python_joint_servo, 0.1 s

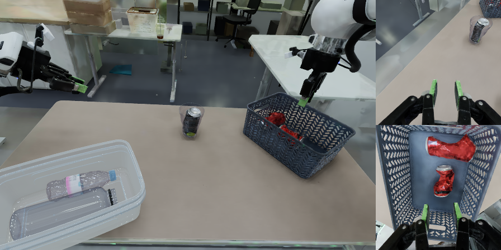R joints 12 -3 -11 -117 1 111 -41, 526 -401 188, -5 3 -100, 69 -73 -6, 43. L joints -60 -51 63 -151 -2 154 68, 502 336 220, 42 -68 -60, -85 -52 0, 34. Camera -88 35 552, 78 -5 -62, -2 -100 6
right.servo_j([0.208, -0.049, -0.199, -2.037, 0.021, 1.936, -0.710])
right.gripper.move(0.043)
left.servo_j([-1.042, -0.882, 1.099, -2.628, -0.041, 2.695, 1.185])
left.gripper.move(0.034)

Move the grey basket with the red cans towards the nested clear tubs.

right.servo_j([0.181, -0.011, -0.224, -1.996, 0.012, 1.948, -0.699])
right.gripper.move(0.044)
